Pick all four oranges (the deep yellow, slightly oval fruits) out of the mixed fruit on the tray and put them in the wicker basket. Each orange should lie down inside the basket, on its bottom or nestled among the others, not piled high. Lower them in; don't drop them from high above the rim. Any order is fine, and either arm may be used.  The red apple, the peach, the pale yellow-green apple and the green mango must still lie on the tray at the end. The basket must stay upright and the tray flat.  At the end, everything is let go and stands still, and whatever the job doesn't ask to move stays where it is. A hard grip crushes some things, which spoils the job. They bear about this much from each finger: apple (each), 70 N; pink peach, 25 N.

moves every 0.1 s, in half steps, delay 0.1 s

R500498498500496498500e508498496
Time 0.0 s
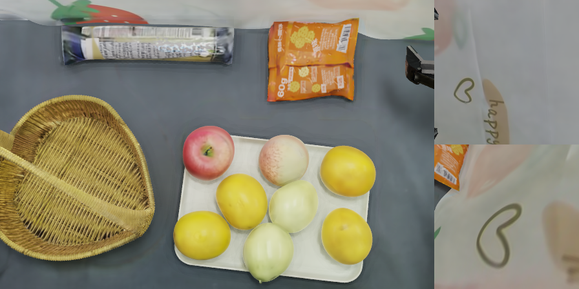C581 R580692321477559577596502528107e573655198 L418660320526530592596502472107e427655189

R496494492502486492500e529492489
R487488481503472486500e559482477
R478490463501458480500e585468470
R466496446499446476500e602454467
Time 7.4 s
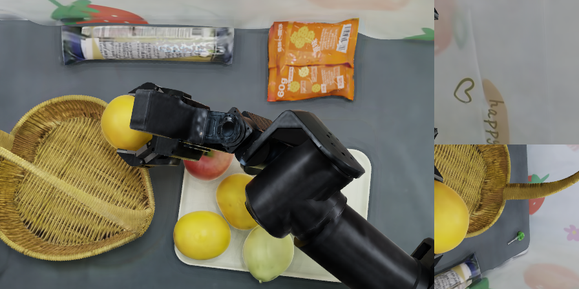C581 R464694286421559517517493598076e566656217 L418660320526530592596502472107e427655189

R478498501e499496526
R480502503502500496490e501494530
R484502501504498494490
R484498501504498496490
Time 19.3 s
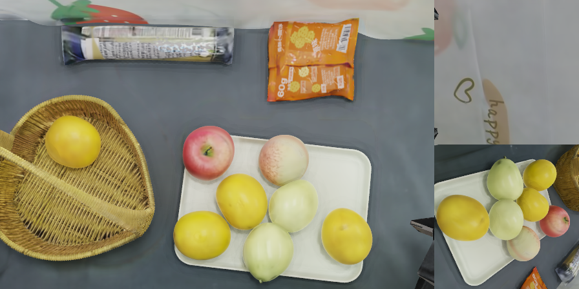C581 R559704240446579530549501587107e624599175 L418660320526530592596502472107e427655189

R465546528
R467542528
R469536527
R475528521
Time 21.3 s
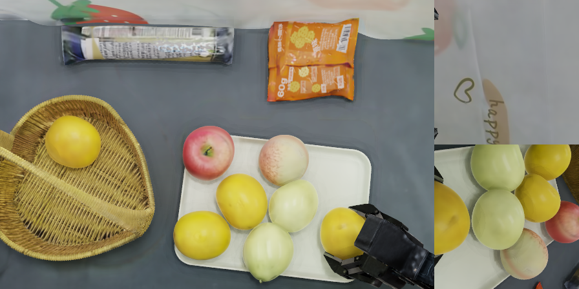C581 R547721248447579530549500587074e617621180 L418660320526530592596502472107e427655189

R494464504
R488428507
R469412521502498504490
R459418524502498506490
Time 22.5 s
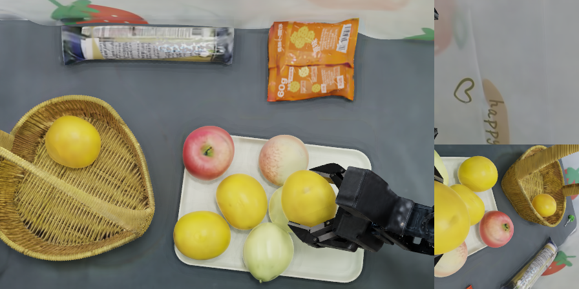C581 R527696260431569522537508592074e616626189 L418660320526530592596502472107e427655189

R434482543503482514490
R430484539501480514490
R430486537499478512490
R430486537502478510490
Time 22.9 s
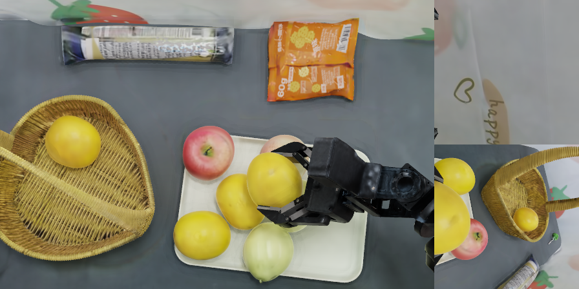C581 R514695266422562510523513597074e609636198 L418660320526530592596502472107e427655189

R428488537502478510490
R426488533500478508490
R427488531500478508490
R429488529500476506490
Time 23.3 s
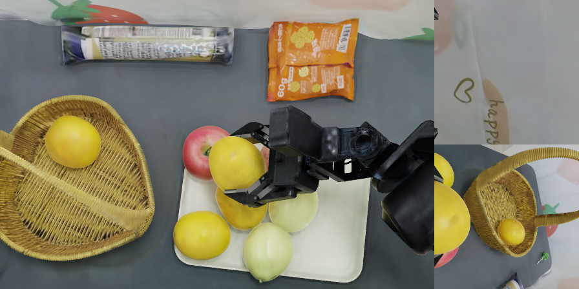C581 R501694271418558496506516599074e600643211 L418660320526530592596502472107e427655189

R429488529498476504490
R427486529500478504490
R427488529500478504490
R427488525500476502490
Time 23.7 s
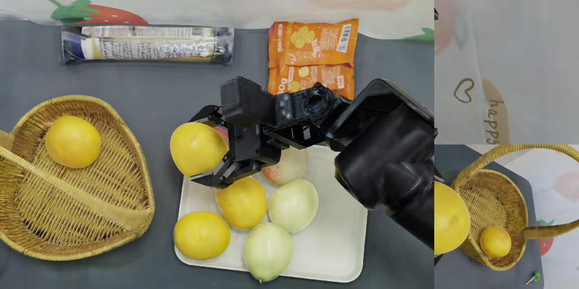C581 R487693275419556481490519598074e588647224 L418660320526530592596502472107e427655189

R427488525500476500490
R427488523500476498490
R427490523502476494490
R453490516502486496490
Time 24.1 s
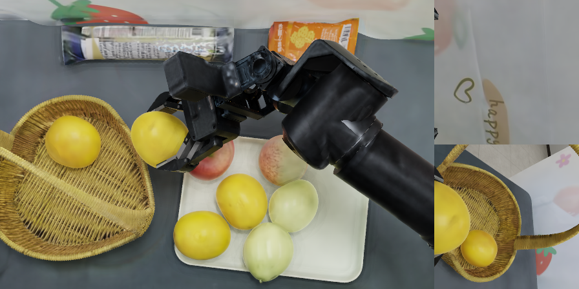C581 R474693279425557467474521594074e575647237 L418660320526530592596502472107e427655189

R457492512502488496490
R460502508500486492490
R452496508502484492490
R470494509502490496490e476478537
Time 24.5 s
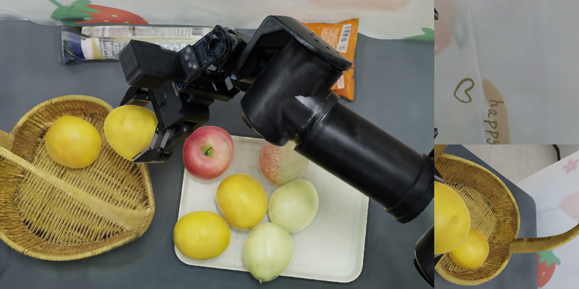C581 R465694281431560460466523591074e565645246 L418660320526530592596502472107e427655189

R476498505502494496490e482478533
R484504505504492490490
R478502501504492492490
R478500503504492494490
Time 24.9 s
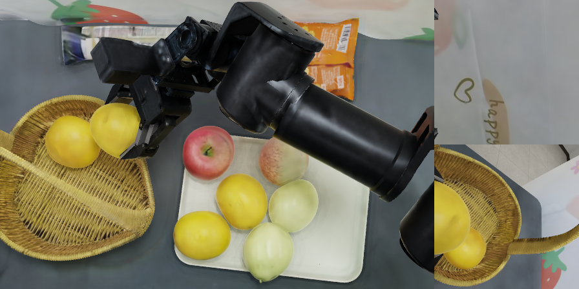C581 R461695282436564457463523590074e560641252 L418660320526530592596502472107e427655189

R484502501502494494490
R484500501502494496490
R484500501502494496490e483478523
R484500501502494496490e483476525
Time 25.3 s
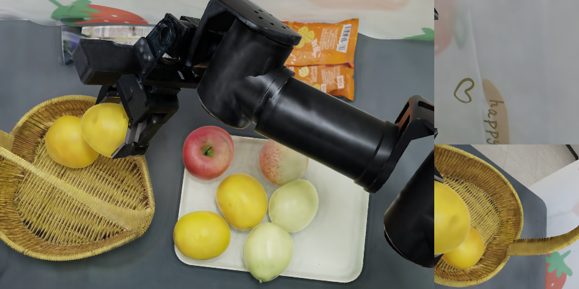C581 R458696281441567455461524589074e555639254 L418660320526530592596502472107e427655189

R492498506502496496490
R494496502
R496496500
R496496498
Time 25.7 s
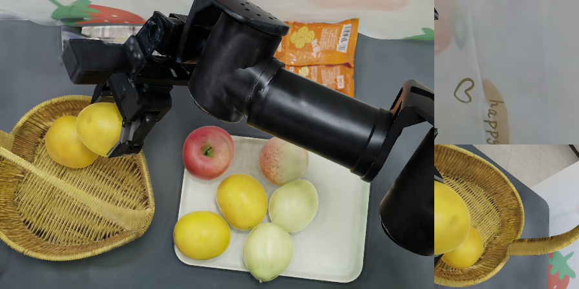C581 R457696282443569455460525588074e553636257 L418660320526530592596502472107e427655189

R496496500
R496496500
R498496500
hold
hold
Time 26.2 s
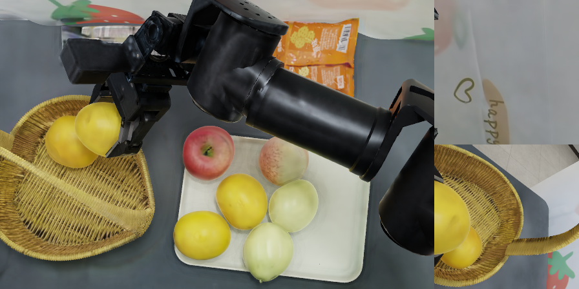C581 R456696282443569455459524588074e553637256 L418660320526530592596502472107e427655189

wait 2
R493508476
R484516453502500498490
R483526439
R483528439
R483532441
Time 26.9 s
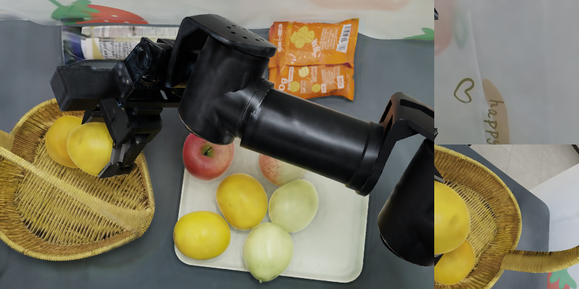C581 R453698274443569456460523588074e553639254 L418660320526530592596502472107e427655189

R483534441500498498490e495512486
R481536443e493510488
R482536447
R484538453500500498490
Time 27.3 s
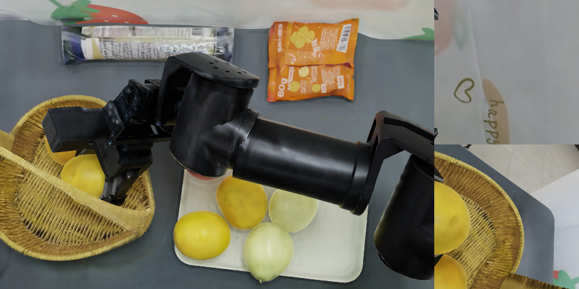C581 R450705263444570456459523588074e552642250 L418660320526530592596502472107e427655189

R488536459
R491530468
R495518482
R495516486
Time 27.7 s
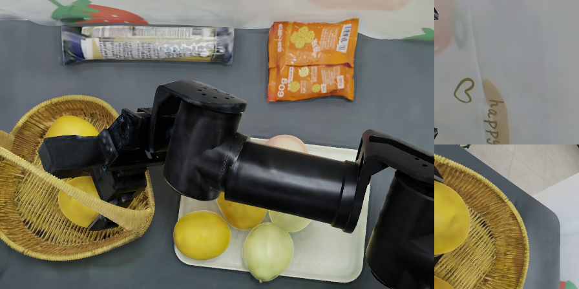C581 R448711256445571456459524588074e550644247 L418660320526530592596502472107e427655189

R495516488
R497518484e494498504
R497516488500500498490e494496506
R498514494
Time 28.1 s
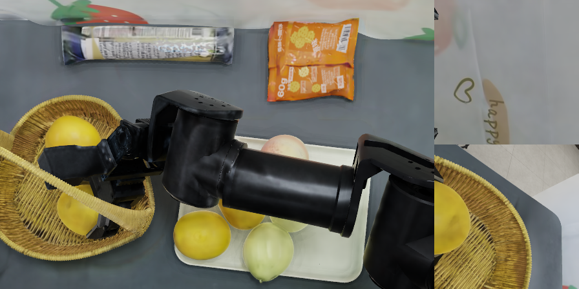C581 R447714253445570455460524588074e549644246 L418660320526530592596502472107e427655189

R496512494
R496512492
R498512492
R498506494500500498519
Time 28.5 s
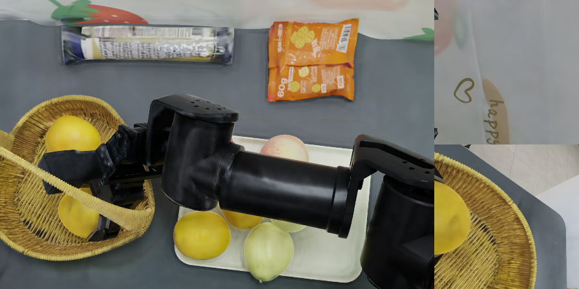C581 R446716252445571456460524588074e548644246 L418660320526530592596502472107e427655189

R498502498500500498519
R498500498500500500517
R500502500500500500505
hold
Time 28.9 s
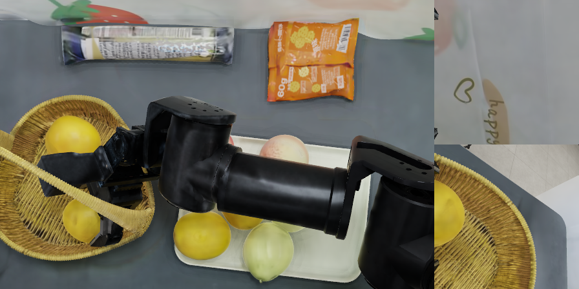C581 R446716252445571455459524588092e548644246 L418660320526530592596502472107e427655189

R502504500
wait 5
R507472522
R516444545498502502500
R521434567
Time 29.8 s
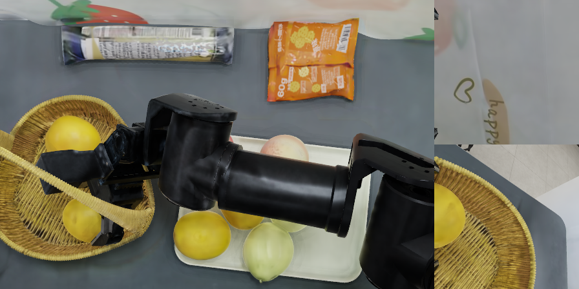C581 R447713253446571455459525588092e549644247 L418660320526530592596502472107e427655189

R525442571
R521452573502504500500
R519460573504508498500
R514478547502506498500
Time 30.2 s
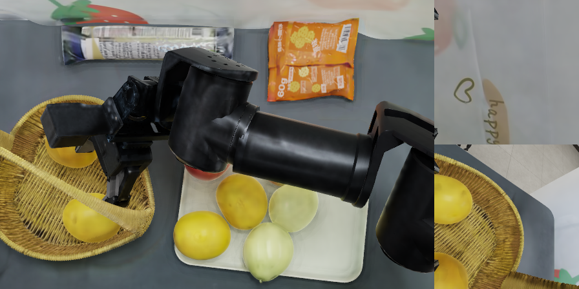C581 R451703266444571456461525589092e553639253 L418660320526530592596502472107e427655189

R516482547502508496500
R521484557502510492500
R537480558502510494500
R548480544502510496500
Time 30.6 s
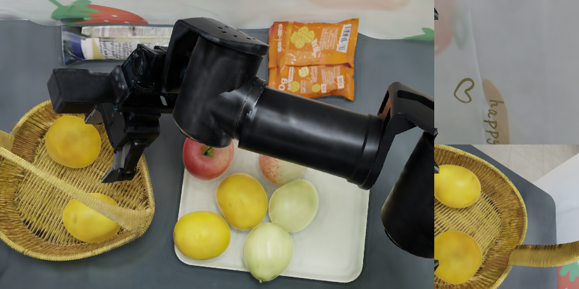C581 R454699276445573460467525591092e555637256 L418660320526530592596502472107e427655189

R561486519502508496514e562488509
R564488495500506498514e572494501
R571494483502504496510
R569496479504504494500
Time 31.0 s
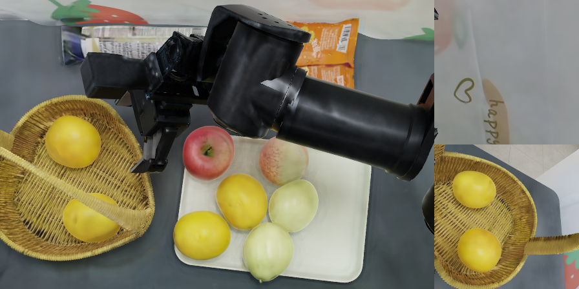C581 R466696278444575463473525593105e565635257 L418660320526530592596502472107e427655189

R567496475506504492500
R565496473508506492500
R564500467513506489500
R562502463513504487500
